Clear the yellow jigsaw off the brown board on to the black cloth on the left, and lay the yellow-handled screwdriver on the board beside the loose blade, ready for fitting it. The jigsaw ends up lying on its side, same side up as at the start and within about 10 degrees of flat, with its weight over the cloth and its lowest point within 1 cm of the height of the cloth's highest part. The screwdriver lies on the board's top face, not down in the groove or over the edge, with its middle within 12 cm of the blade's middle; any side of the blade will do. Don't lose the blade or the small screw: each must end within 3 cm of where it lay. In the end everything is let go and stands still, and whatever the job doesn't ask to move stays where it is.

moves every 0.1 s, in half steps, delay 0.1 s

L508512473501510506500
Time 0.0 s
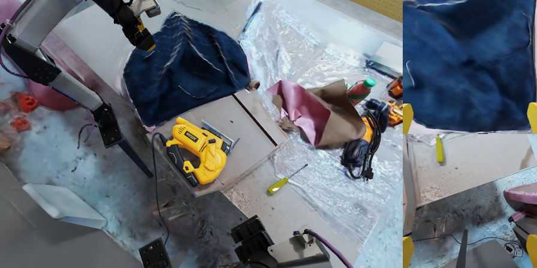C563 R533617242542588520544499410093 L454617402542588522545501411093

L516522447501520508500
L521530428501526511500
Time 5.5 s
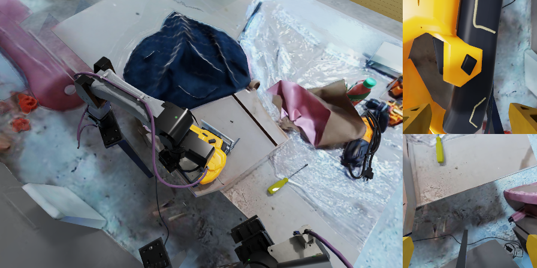C563 R533617242542588520544499410093 L482662307495600502426498433061

L521500489488500480500
L523492487486500479500
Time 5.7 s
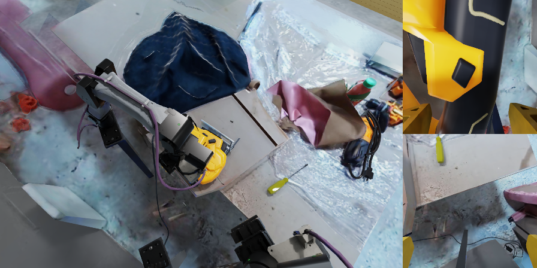C563 R533617242542588520544499410093 L480669308491600504426496433061

L519492489488500480500
L515496494490498484500
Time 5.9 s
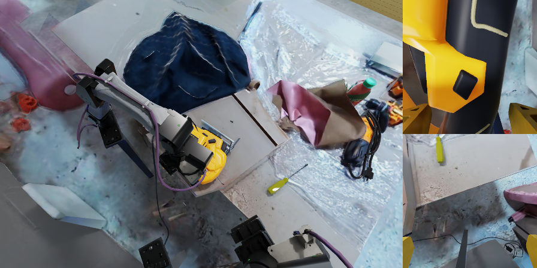C563 R533617242542588520544499410093 L481670308493600503426497433061

L514494496491498485500
L514492496491498485494
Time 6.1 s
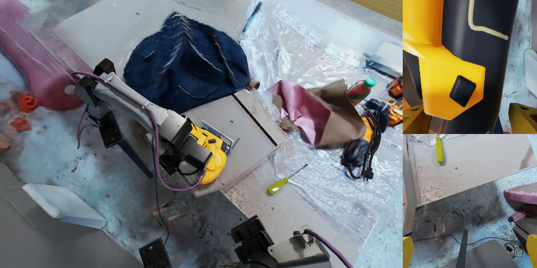C563 R533617242542588520544499410093 L481671307493600502426496433061

L514494496493500487494
L511496496493498487500
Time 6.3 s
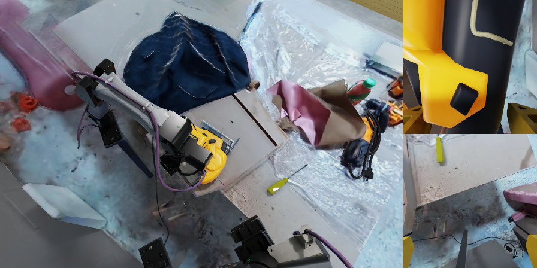C563 R533617242542588520544499410093 L481672307494600502426497433057

L508500496491500488500
L507500495493498489500
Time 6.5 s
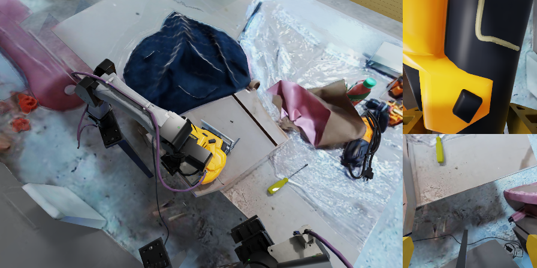C563 R533617242542588520544499410093 L481673307495600501426497433055

L505496497493498489500
L505494497495498491500
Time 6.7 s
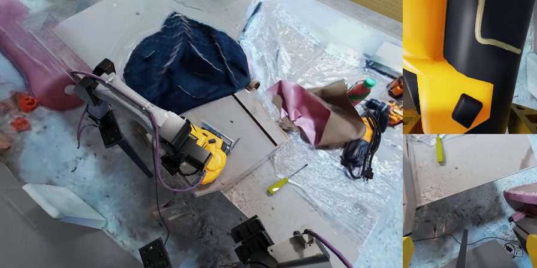C563 R533617242542588520544499410093 L482673307496600501426498433055

L505494497495498491500
L505492497496498492500
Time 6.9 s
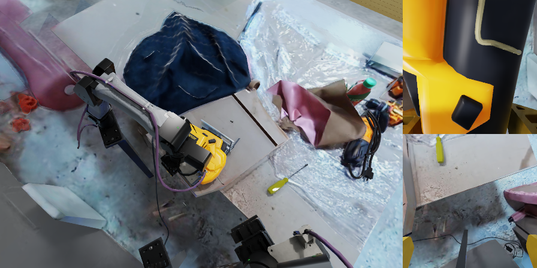C563 R533617242542588520544499410093 L482674307496600500426498433055

L505492497495498491500
L505492497495498491500
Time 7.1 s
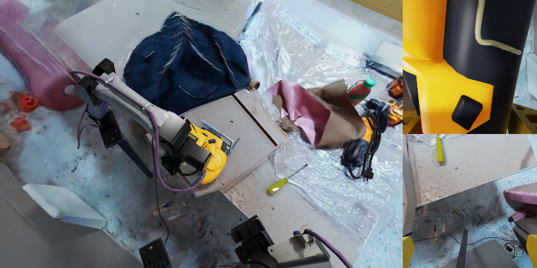C563 R533617242542588520544499410093 L482674307496600500426498433055

L504492498496498492500
L504490498
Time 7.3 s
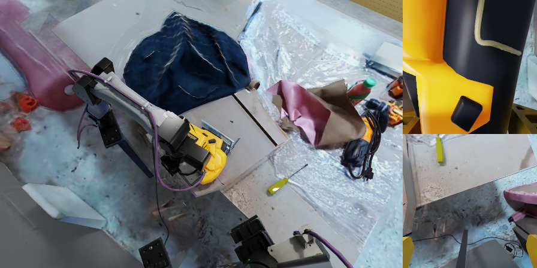C563 R533617242542588520544499410093 L482674307498600500426498433055

L504490498
L503490500
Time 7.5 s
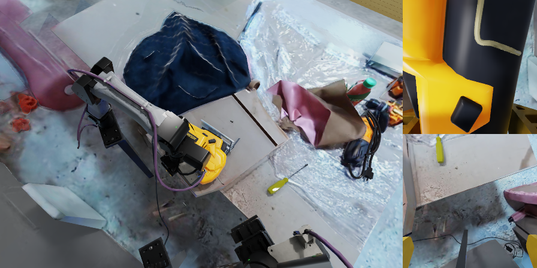C563 R533617242542588520544499410093 L482674307498600499426498433055

L503490500
L503492500
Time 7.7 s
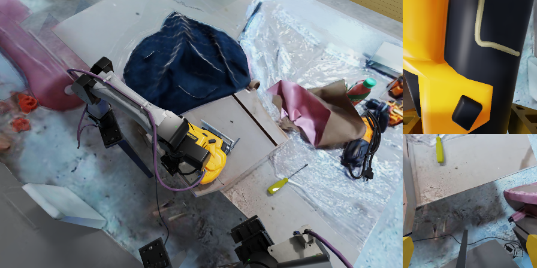C563 R533617242542588520544499410093 L482674307499600499426498433055

hold
hold
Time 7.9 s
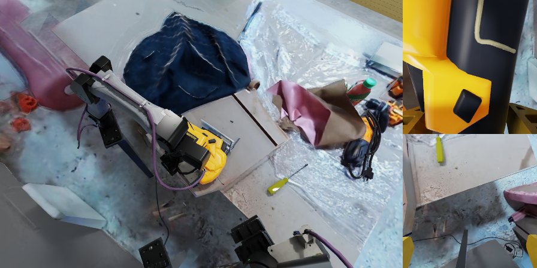C563 R533617242542588520544499410093 L482673307500600498426499433055

hold
L500500500500500500460
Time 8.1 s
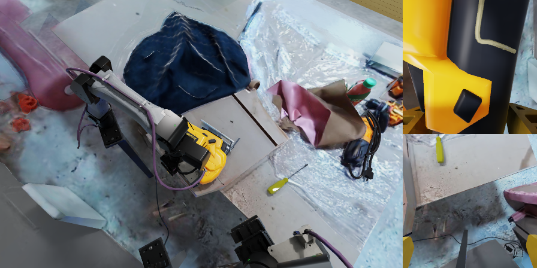C563 R533617242542588520544499410093 L482673307500600498426499433055

L500500500500500500460
L498500499499500502460
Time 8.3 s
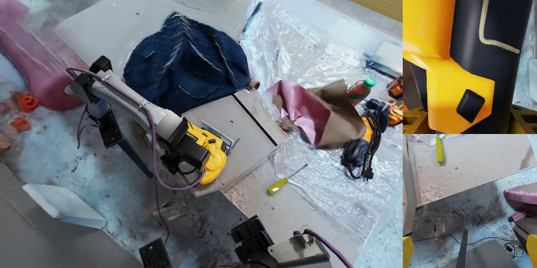C563 R533617242542588520544499410093 L482673307500600499426499433050

L498500499499500502460
L498500499499500502460
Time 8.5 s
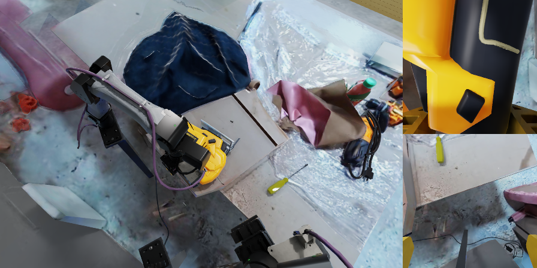C563 R533617242542588520544499410093 L482673307500600499426499433050

L498490499
L498482499
L498466499
L498452499
